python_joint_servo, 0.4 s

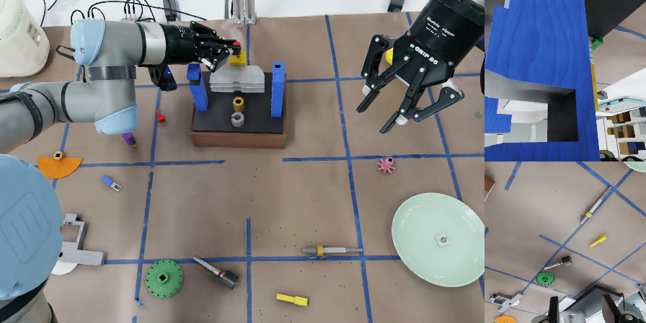R joints 82 -84 81 -63 -69 40, 455 -202 351, -35 42 -84, -80 -60 2, 43. L joints -91 -128 -93 -12 40 -135, 736 19 198, 38 -78 -50, 90 44 0, 15. Camera 177 -28 802, 42 4 -91, -1 -100 -5
right.servo_j([1.433, -1.461, 1.422, -1.101, -1.196, 0.702])
right.gripper.move(0.043)
left.servo_j([-1.586, -2.226, -1.618, -0.201, 0.700, -2.350])
left.gripper.move(0.015)

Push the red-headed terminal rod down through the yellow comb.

left.servo_j([-1.585, -2.235, -1.626, -0.187, 0.700, -2.349])
left.gripper.move(0.004)
